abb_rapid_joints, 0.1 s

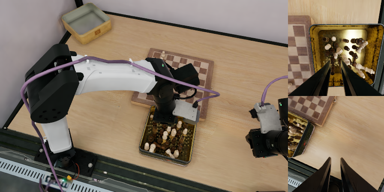R joints 17 47 44 -63 -4 -7, 175 -241 134, 37 17 -91, 42 -91 0, 20. L joints -52 102 73 -50 11 36, 195 1 76, -2 -25 -97, -100 -1 2, 22. Camera -119 6 725, 51 14 -85, 27 -96 0
T_ROB_R: MoveAbsJ [17.0,47.2,43.6,-62.6,-3.5,-7.0], vmax, fine, tool0;
T_ROB_R: g_MoveTo 19.7;
T_ROB_L: MoveAbsJ [-52.3,101.8,72.8,-50.2,10.6,35.9], vmax, fine, tool0;
T_ROB_L: g_MoveTo 21.7;

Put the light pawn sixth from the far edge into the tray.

T_ROB_R: g_MoveTo 19.5;
T_ROB_L: MoveAbsJ [-47.4,97.4,76.0,-54.7,7.9,24.1], vmax, fine, tool0;
T_ROB_L: g_MoveTo 41.8;
